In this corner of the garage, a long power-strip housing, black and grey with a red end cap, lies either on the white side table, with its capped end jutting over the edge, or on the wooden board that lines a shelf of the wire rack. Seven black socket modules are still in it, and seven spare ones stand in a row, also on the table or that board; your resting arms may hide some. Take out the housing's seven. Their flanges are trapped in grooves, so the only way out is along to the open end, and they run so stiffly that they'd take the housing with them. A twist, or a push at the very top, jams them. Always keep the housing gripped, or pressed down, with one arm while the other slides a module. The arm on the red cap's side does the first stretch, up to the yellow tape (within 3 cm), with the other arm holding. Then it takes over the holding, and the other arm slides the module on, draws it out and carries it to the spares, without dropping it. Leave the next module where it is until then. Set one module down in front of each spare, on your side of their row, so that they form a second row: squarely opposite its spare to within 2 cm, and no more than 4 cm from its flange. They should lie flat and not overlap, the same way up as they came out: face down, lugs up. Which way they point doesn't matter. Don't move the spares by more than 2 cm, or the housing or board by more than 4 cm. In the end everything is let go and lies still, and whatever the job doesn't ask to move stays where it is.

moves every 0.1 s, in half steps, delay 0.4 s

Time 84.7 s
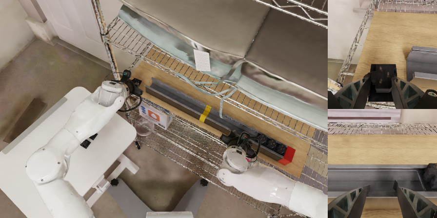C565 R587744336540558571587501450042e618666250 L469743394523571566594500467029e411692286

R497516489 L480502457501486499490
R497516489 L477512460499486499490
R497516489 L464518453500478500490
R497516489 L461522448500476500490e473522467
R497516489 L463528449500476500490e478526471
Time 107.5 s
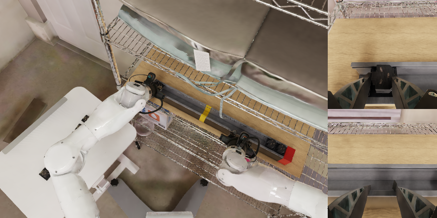C565 R587744336540558571587501450039e618667251 L495744395535571562587499452029e422697295

R501516490 L438500535
R501516490 L445500530
R501516490 L451498503500492503490
R501516490 L454494482500490500490e464488477
R501516490 L454494458500486500490e448492462
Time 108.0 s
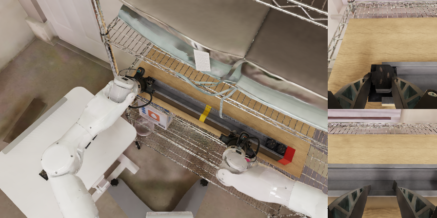C565 R587744336540558571587501450039e618667251 L483744402535570561587499451029e420696293

R501516490 L461498442500482500490
R501516490 L473502432500482500490
R501516490 L485502454500488500490
R501516490 L481502455501488499490
R501516490 L468504446501482499490
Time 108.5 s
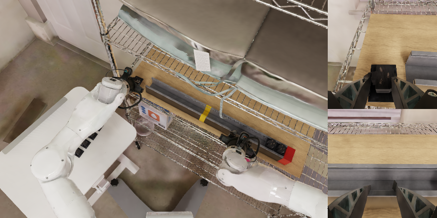C565 R587744336540558571587501450039e618667251 L470743397527571565593500462028e413695288

R501516490 L462510435500480500490
R501516490 L481506455500488500490
R501516490 L479512458500486500490
R501516490 L464518450500480500490
R501516490 L458524439499478499490
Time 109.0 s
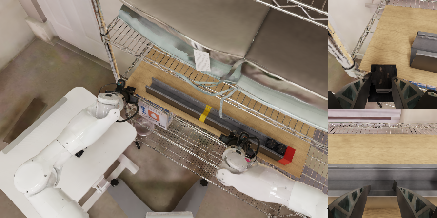C565 R587744336540558571587501450039e618667251 L462744383516571569597500478028e403696278

R501516490 L477514463499486499490
R501516490 L476520467500486500490
R501516490 L463526460500478500490
R501516490 L456538448497474500490
R501516490 L476522467500486500490e489518479
